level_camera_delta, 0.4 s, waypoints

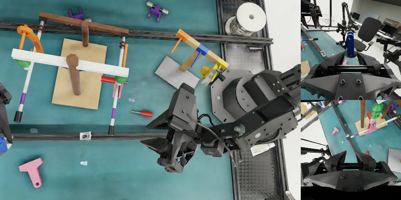R 131 589 58, -66 75 8, 37 24 90, 34. L -176 573 28, 63 14 -76, -71 -30 -64, 42. Camera 758, 22 95 22, 98 -22 0

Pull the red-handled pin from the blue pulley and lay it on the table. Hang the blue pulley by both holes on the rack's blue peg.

R467434449493518529503 L604486495505489519489
